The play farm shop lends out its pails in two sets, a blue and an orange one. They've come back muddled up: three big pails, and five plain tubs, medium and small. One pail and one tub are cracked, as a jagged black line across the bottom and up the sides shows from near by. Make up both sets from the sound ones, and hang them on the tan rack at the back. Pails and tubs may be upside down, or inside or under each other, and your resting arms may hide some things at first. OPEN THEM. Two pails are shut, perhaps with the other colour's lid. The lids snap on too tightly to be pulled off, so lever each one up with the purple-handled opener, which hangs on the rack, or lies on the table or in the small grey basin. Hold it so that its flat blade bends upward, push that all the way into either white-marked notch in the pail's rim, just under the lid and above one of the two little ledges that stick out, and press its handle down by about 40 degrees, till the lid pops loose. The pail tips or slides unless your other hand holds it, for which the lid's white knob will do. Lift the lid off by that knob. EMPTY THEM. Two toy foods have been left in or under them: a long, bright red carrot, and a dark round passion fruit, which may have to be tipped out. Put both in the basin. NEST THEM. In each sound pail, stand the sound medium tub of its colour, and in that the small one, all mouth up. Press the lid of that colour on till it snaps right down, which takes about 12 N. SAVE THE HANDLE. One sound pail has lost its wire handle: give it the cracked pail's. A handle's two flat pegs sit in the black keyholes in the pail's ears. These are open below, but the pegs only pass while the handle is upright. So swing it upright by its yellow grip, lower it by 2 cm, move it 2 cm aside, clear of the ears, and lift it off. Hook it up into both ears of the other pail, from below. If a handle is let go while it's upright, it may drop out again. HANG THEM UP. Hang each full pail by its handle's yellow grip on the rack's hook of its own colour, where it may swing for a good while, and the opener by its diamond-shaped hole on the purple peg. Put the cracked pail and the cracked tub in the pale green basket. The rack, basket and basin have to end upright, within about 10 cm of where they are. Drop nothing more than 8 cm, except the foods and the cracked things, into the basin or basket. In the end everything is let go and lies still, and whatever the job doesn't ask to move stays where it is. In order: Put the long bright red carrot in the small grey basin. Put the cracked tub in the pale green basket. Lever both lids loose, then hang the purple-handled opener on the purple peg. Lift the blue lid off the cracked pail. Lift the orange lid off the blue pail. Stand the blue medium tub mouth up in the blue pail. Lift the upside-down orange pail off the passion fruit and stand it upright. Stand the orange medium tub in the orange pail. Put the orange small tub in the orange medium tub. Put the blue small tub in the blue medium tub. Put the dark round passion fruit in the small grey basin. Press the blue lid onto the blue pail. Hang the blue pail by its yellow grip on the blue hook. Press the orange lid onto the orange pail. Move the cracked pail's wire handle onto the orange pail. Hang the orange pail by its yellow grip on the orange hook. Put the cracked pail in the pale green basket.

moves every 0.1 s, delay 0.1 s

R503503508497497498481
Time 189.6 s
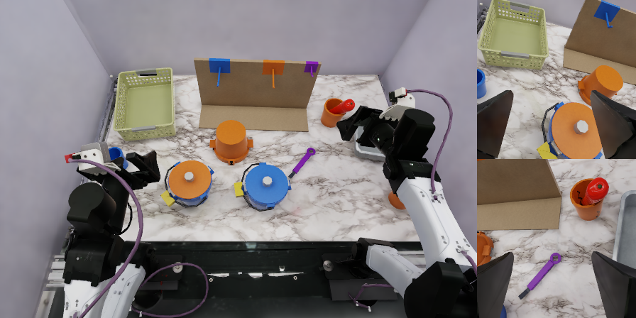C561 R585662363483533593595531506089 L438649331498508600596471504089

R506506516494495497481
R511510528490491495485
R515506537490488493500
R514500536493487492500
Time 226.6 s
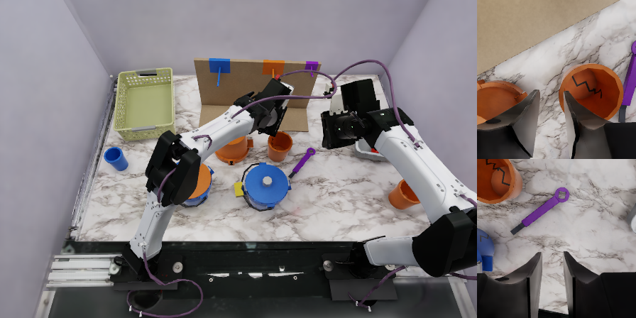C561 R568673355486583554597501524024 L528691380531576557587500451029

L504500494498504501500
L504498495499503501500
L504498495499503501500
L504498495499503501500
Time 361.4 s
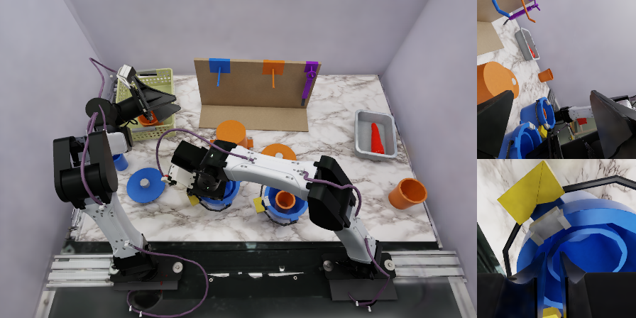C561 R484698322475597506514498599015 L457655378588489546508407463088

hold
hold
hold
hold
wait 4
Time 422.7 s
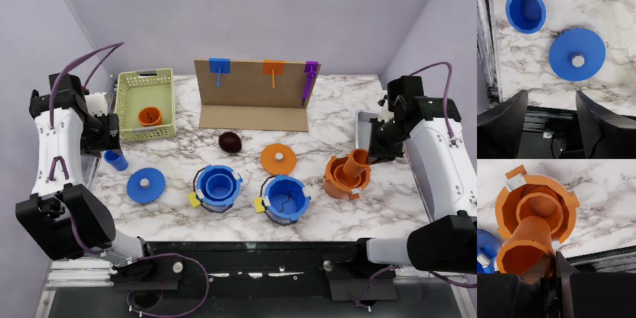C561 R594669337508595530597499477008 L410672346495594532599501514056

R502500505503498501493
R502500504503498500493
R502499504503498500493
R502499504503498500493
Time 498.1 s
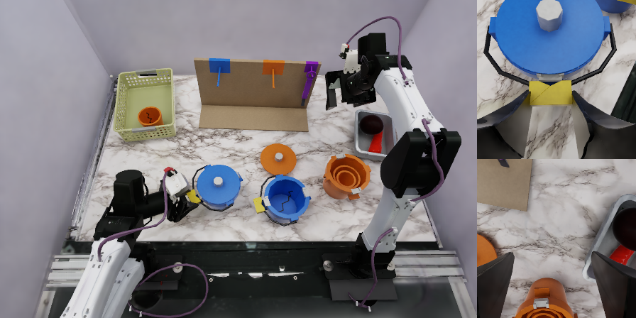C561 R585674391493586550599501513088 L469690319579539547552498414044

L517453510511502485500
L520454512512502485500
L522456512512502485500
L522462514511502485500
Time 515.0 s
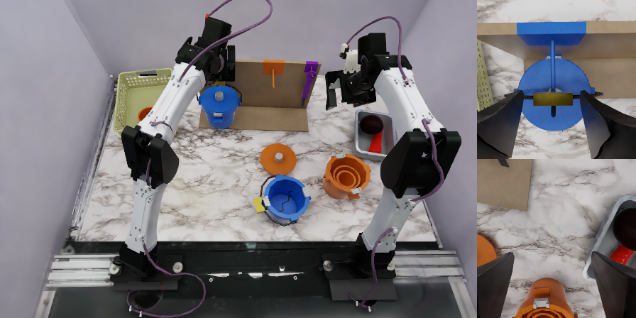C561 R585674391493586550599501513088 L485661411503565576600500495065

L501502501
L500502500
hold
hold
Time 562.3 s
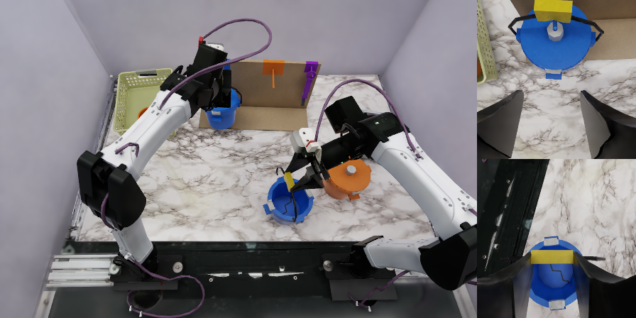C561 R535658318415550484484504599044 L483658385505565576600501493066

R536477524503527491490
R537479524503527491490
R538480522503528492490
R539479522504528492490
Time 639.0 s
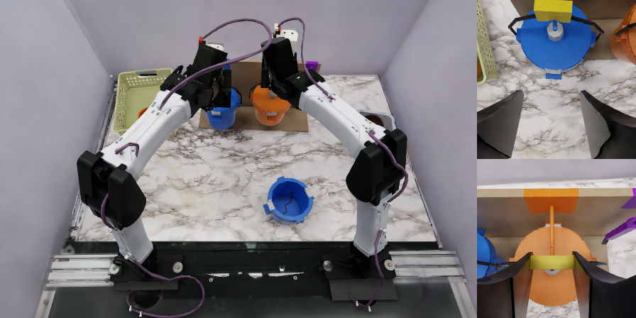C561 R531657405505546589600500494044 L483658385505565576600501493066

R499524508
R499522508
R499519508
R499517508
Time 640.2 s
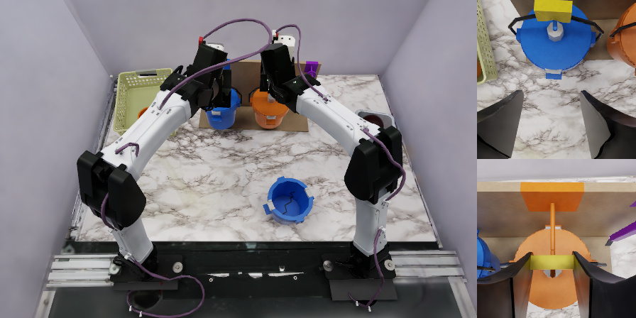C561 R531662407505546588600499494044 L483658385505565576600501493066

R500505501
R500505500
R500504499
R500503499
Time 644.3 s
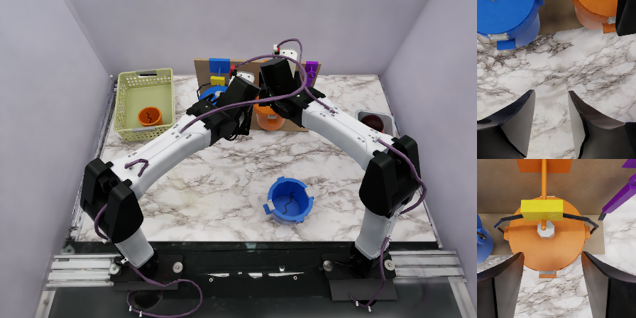C561 R534664393507551586600496494065 L502667366514567573598502479039

R527486476495498504500 L521499479504500497500
R536492471491497503500 L525503473504501497500
R531491477493498503500 L521501477503501498500
R531490476493497504500 L521501478503501497500
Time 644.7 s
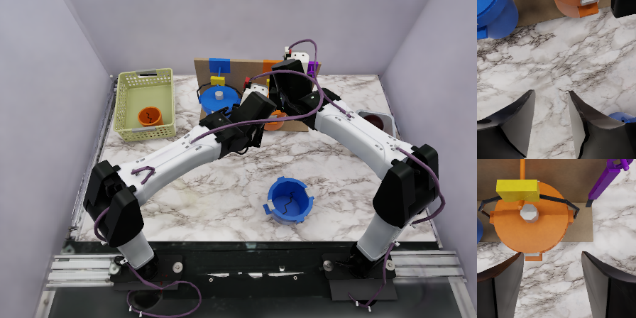C561 R543662386508556582600496493065 L511670357519567572596502473039

R529492474492496503500 L521500479504500497500
R534497469490495503500 L526504474503501497500
R528495476492496502500 L521503478503501498500
R528494475492495502500 L522505478502501498500
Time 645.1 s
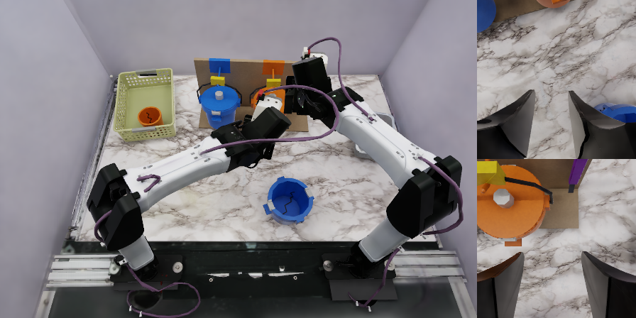C561 R553662380507563578600497493065 L520670349524565572595501468039

R527495473492494502500 L521509480502500499500
R533498469490493502500 L526513474502501500500
R527497474492495502500 L522514478
R526495473492494502500 L523518479501500501500
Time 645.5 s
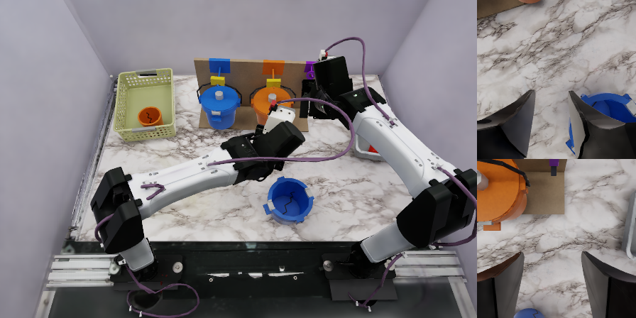C561 R563661374506569572600498494065 L527671341528563572593500464039

R525497472491493502500 L522518481501500501500
R531499469489493502500 L528518476501501501500
R526498474492494502500 L524513480
R524497472492494502500 L526511480501501499500
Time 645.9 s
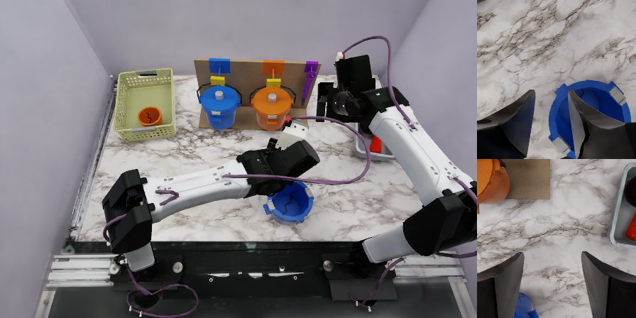C561 R573661369505574567600498494065 L534676333530565570592502460039

R523498470491492502500 L527506482502500498500
R530500467489493502500 L533504478503501497500
R525499473492494502500 L528503481503501498500
R515497478494494502500 L526505482502500498500
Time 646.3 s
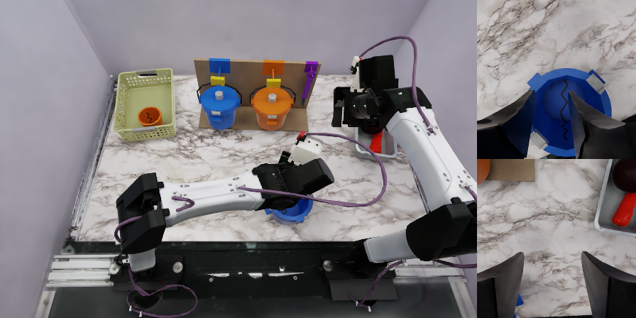C561 R583661363505580560600497495065 L542679325533565569590501455039

R504496483496492503500 L522504486502499498500
R502495486497493503500 L523503487503499498500
R503494488498495503500 L521505485
R503492490500496503500 L518505487502500499500
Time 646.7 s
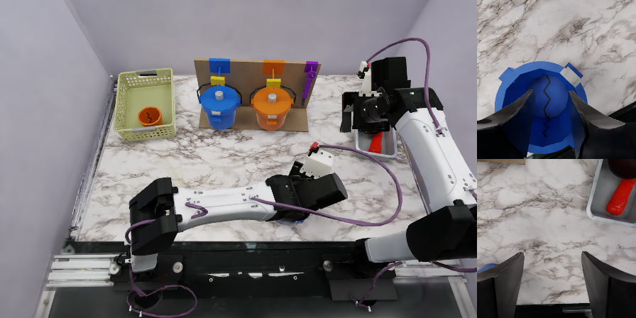C561 R585663359503583555600498499065 L548681320535564568588501453039

R501491492501496503500 L514503492
R499490494502496503500 L509501497
R498489495502496503500 L509499498502498499500
R497489495503497503500 L508500497
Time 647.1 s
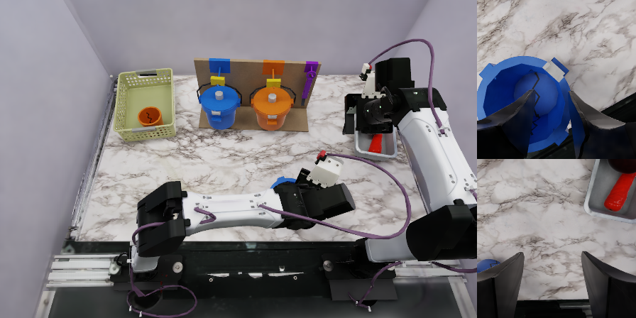C561 R586663358502585553600498500065 L551682318537564568588500452039

R497488496503497503500 L509501496
R497488497503497502500 L509503495502499500500
R497489497503498502500 L509503495
R498491499502498501500 L506503496
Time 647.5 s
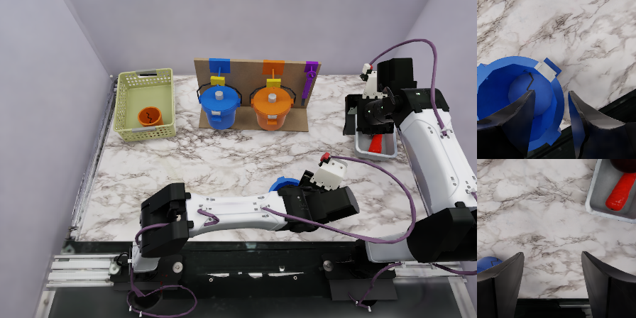C561 R586662357500584554600499501065 L553682316538563568587500451039

R499495501 L505501499
R500498501 L503501500
L502500502
L502500502
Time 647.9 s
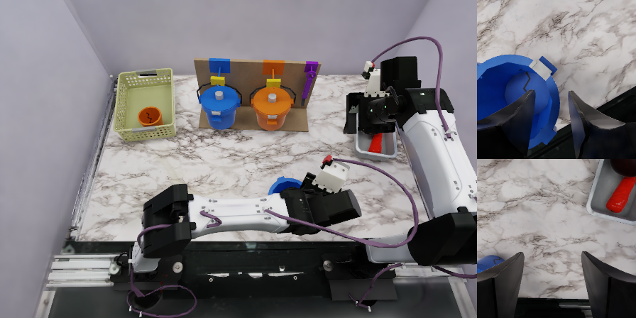C561 R586660357498583556600500503065 L554682315538563568587500451039

L501501502
L500502501
L499502500
hold
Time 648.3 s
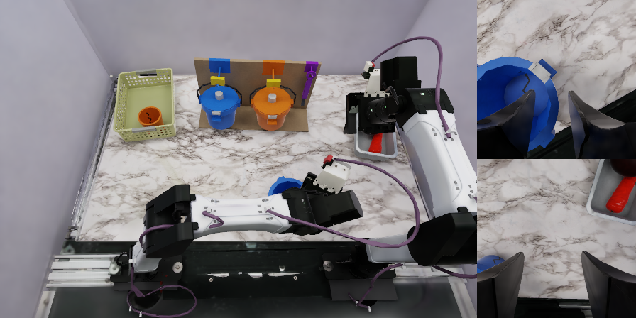C561 R586660357498583556600500503065 L555683315537562569588500453039

hold
hold
hold
hold
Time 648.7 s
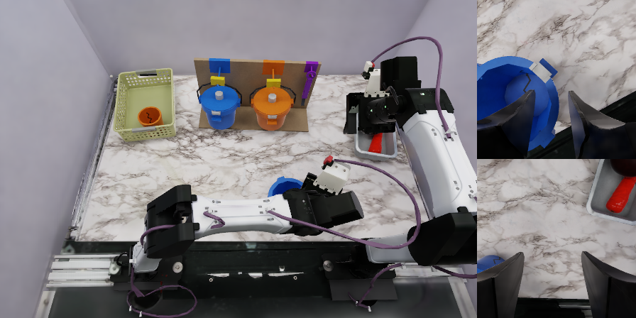C561 R586660357498583556600500503065 L554683315536562569588501453039

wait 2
L501507499
L501515498500501500500
L501523497
L501530497
L500532497
L501529498
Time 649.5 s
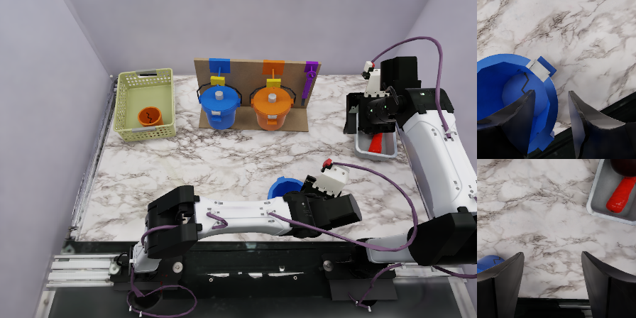C561 R586660357498583556600500503065 L555688315536563569588502453039

L501523499
L501518500
L500517500
L499516500
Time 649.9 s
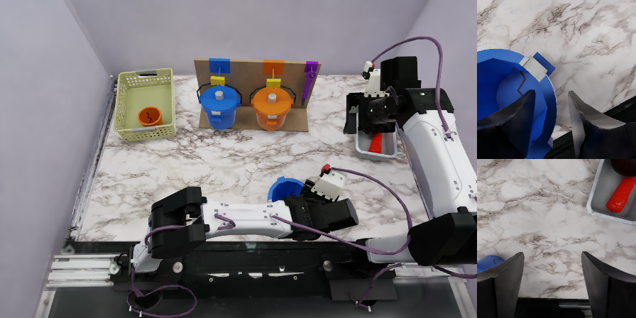C561 R586660357498583556600500503065 L555691314537562569588501452039

L498518500
L498519500
L498517500
L498515500
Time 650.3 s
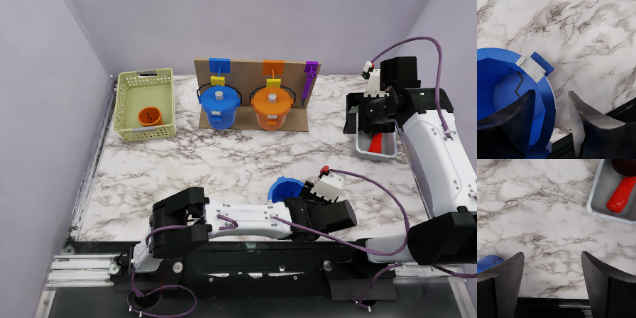C561 R586660357498583555600500503065 L555694315537562569588501452039

L497512499
L497510500
L497510499
L496510500
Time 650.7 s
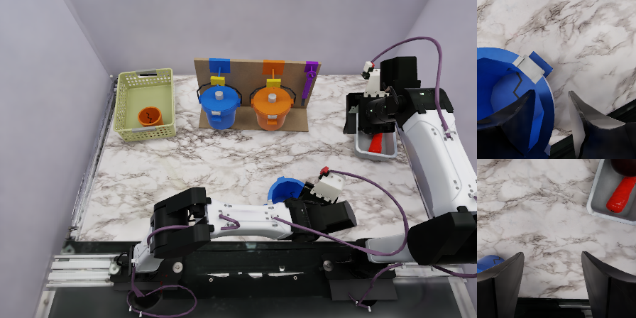C561 R586660357498583555600500503065 L556695315537562569588500452039

L497509499
L498505499
hold
hold
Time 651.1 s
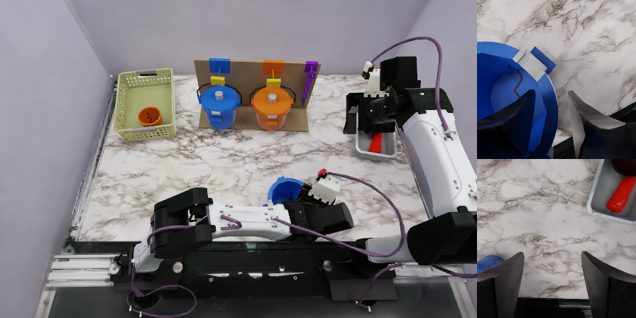C561 R586660357498583555600500503065 L555697314537562569588501452039

hold
hold
hold
L499500500500500501461
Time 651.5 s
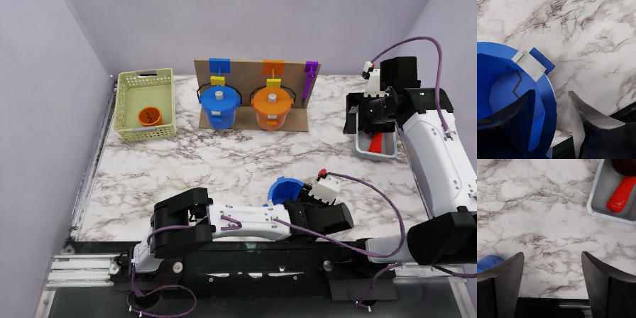C561 R586660357498583555600500503065 L555697314537562569588501452039

L500500500500500501461
L500500500500500501474
L500500500499500501486
L499501501499500501486
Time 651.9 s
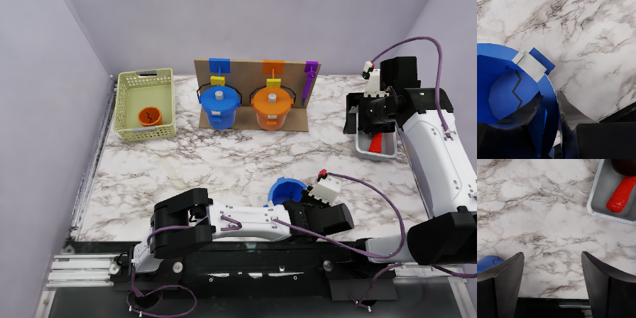C561 R586660357498583555600500503065 L555697314537562570588501453015

L500500501499500501486
hold
hold
hold
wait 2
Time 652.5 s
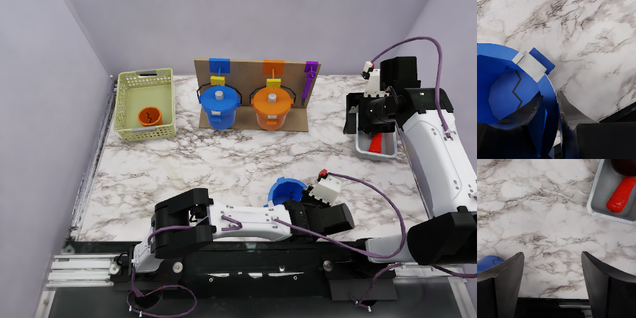C561 R586660357498583555600500503065 L555697314536562570588502453015

hold
hold
L500496499
L500492499
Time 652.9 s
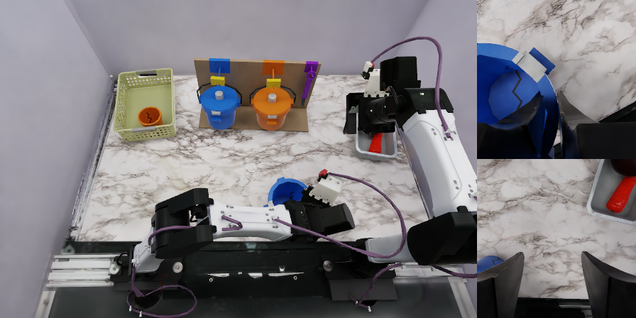C561 R586660357498583555600500503065 L555697314536563569588502453015

L500485499
L500477500
L490466500
L480456500502500496490
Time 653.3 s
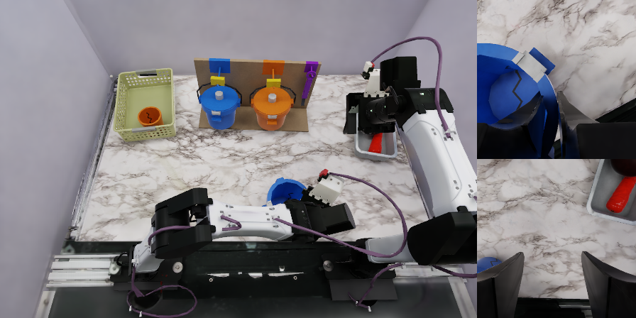C561 R586660357498583555600500503065 L553696313534565568587505452015

L469453506503500495490
L461449512503500493490
L457453519504500493490
L468466518504500495490
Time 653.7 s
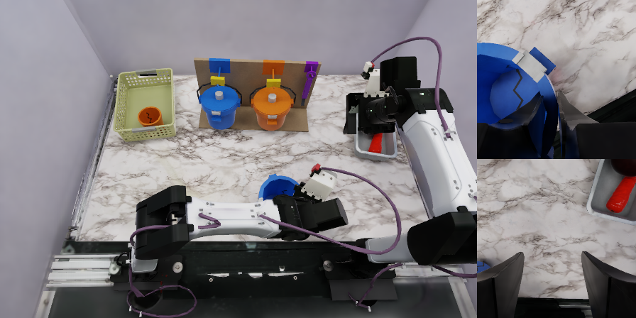C561 R586660357498583555600500503065 L544687315535565567588502452015

L470473519504501497490
L472475520504502497490
L465475522504503497490
L474473519505502495490
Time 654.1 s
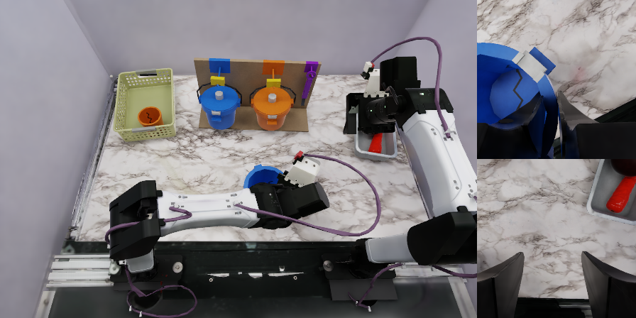C561 R586660357498583555600500503065 L533685320532567567588505453015

L475469522506502494490
L477470522506503493490
L470473525505504494490
L476475522505503494490
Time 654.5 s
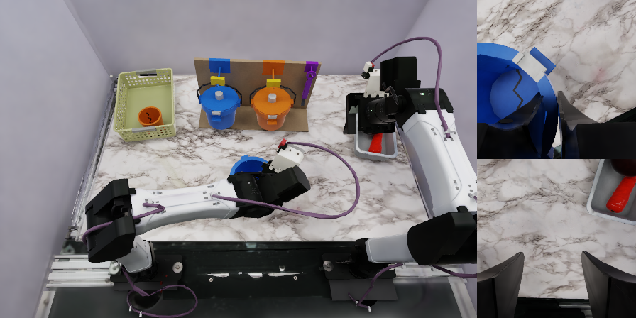C561 R586660357498583555600500503065 L524681326532567568589504454015

L478473524506503494490
L479473523506504494490
L473475525506504495490
L478477522506503495490
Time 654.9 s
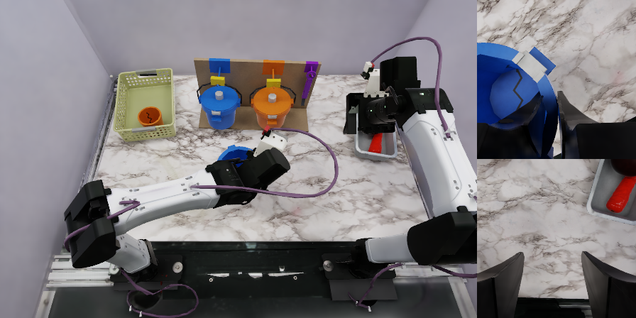C561 R586660357498583555600500503065 L515677333532567567589504455015

L478475523507504494490
L479476523507505495490
L473477527507505495490
L479477524508504495490
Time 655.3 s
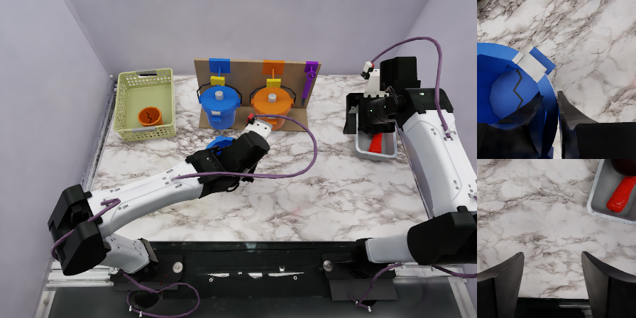C561 R586660357498583555600500503065 L506675341531567567589503455015

L480476524508505495490
L481476524508505495490
L476475529508506495490
L480475525509504495490
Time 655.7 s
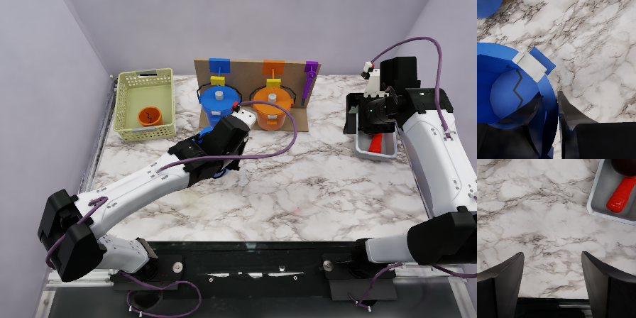C561 R586660357498583555600500503065 L497673348531568567590503456015

L481473525510505495490
L482471526510506495490
L478469531510506494490
L482469528511505495490
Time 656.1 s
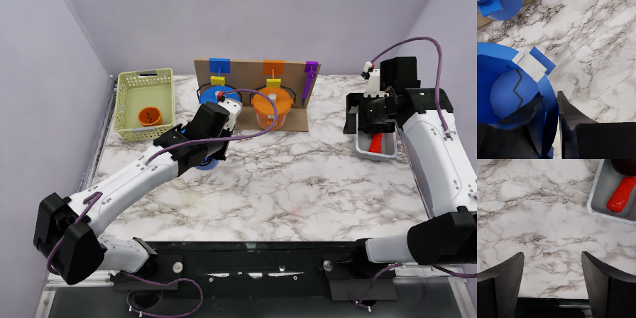C561 R586660357498583555600500503065 L487673354531569566590502456015

L484465529512506495490
L486464531513507495490
L481463536513507495490
L484468532512505496490
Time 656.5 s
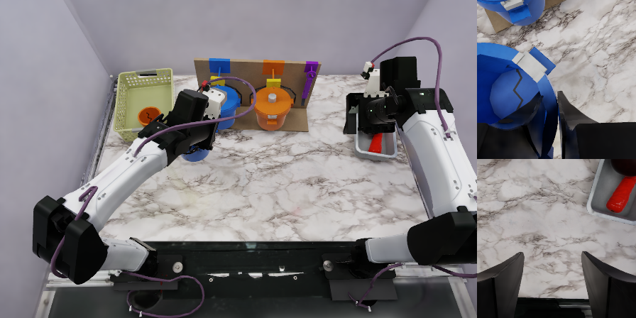C561 R586660357498583555600500503065 L479669361532567567590500456015

L484472532511505498490
L485474533510507498490
L480473538510507498490
L483473533511505498490
